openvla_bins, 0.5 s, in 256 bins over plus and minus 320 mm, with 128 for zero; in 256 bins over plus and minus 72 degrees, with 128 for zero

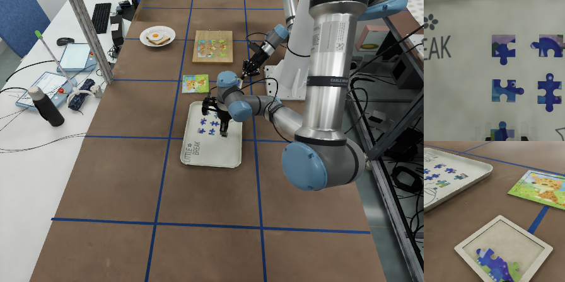R 171 -354 1445, -64 71 29, -53 -69 50, 0. L 59 -46 1212, 1 59 81, 20 -80 57, 37. Camera 984, -1 -59 -81

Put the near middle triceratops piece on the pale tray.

128 128 128 128 128 128 1 141 81 157 127 95 83 41
